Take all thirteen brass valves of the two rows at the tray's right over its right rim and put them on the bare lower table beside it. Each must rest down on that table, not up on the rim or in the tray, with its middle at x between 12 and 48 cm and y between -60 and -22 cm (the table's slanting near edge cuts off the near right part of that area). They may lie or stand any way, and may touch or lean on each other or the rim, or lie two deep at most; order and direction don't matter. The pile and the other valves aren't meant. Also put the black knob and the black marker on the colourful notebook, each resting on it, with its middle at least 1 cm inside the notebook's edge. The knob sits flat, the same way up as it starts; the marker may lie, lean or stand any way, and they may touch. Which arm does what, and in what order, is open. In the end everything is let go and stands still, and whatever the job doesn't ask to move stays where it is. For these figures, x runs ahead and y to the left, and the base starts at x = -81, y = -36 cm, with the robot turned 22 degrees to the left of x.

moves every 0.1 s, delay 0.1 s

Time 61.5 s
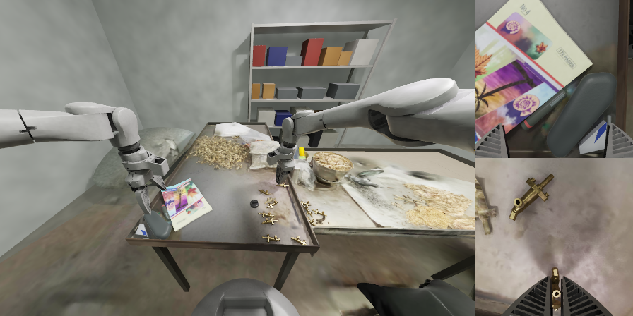C533 R556633395500600504477496597010e591525315 L413614348500600499495499400110e383501272 E500533

R507470500
R509472501
R510478501
R508489500
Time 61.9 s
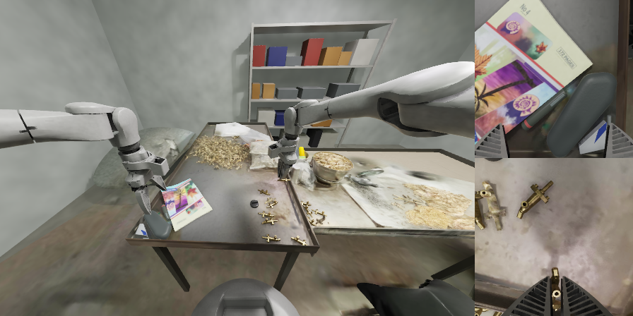C533 R557622395500600504477496597010e592520314 L413614348500600499495499400110e383501272 E500533

R506496499
R505500498
R505501498
R505501498
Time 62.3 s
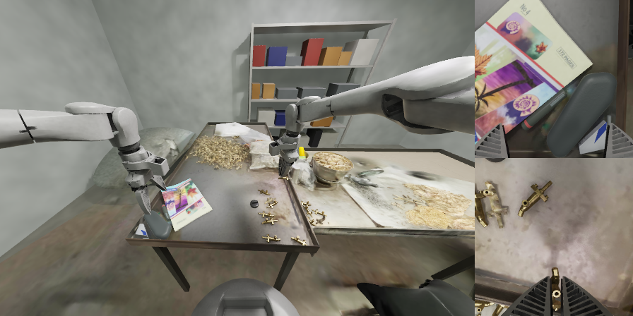C533 R558621395500600504477496597010e593518313 L413614348500600499495499400110e383501272 E500533

R505501499
R506501499
R506501499
R505501499
R505501499
R505501499
R505501499
R505501499
R515494495
R522486491499500499491
R536481485
R547481481499500499491
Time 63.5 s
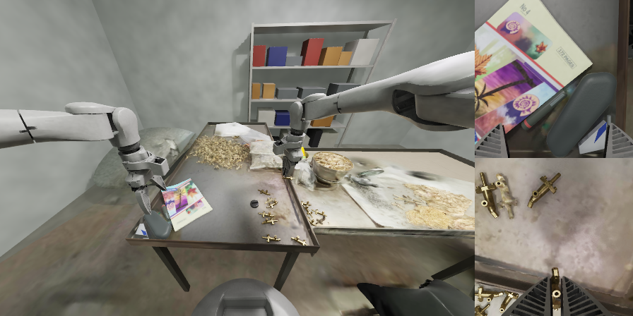C533 R565617391501600503477498597010e598517310 L413614348500600499495499400110e383501272 E500533

R548507481
R544533483499500500491
R531556486e511521495
R518568490498500500491e501530503
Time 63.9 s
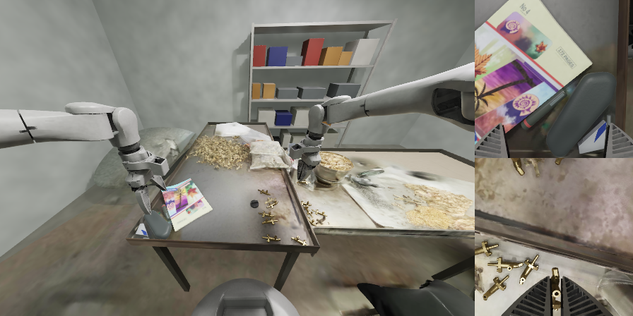C533 R583627385502600502477499597010e606518305 L413614348500600499495499400110e383501272 E500533

R508560493
R504551494
R501536497
R500526498
